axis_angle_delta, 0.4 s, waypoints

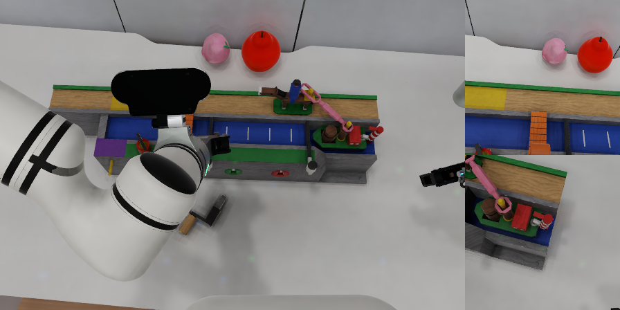R 342 -275 171, 20 7 -98, 33 -94 0, 39. L 363 101 210, 55 -3 -84, 9 -99 9, 34. Camera 112 40 771, 38 2 -93, 6 -100 0

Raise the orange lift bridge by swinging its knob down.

right position: 0.1 0.0 0.0; rotation: 0.44 -0.86 -0.26 0.1; gripper: 3.9
left position: 0.6 4.2 -1.6; rotation: 0.72 0.35 -0.61 7.0; gripper: 3.5
